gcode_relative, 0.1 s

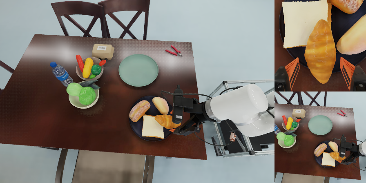R 659 107 60, 40 -8 -91, -19 -98 0, 88. Camera 851 297 797, -2 -45 -89, -100 5 0

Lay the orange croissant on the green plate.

G91 G1 X1.8 Y-0.4 Z-4.3 A0.0 B0.0 C0.0 S87.4
